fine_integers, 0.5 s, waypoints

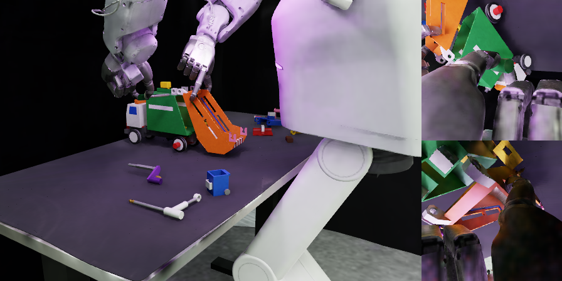R 446 -3 173, 23 1 -97, 11 -99 1, 82, tips -50 -49 202, -52 -147 200, -18 -75 99, 1 -78 91, 19 -87 80. L 492 171 180, -9 -50 -86, 98 10 -16, 13, tips -39 85 193, -39 107 194, -17 75 101, 3 76 93, 21 82 84. Camera -227 922 338, 54 -80 -26, -83 -56 0
44587,-252,17260,31155,1755,3586,8205,-5000,-4886,20250,-5177,-14707,20043,-1754,-7481,9922,107,-7846,9063,1927,-8684,8005,49196,17117,18026,18301,21208,-6552,1272,-3948,8524,19303,-3944,10680,19428,-1656,7471,10072,283,7555,9267,2060,8250,8414

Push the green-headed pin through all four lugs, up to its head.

44997,-66,17200,31199,1785,3553,4033,-5015,-4842,20245,-5162,-14679,20048,-1754,-7481,9921,110,-7842,9067,1927,-8684,8005,49192,17101,18014,18305,21206,-6551,0,-3974,8478,19332,-3930,10641,19409,-1656,7471,10072,283,7555,9267,2061,8250,8415
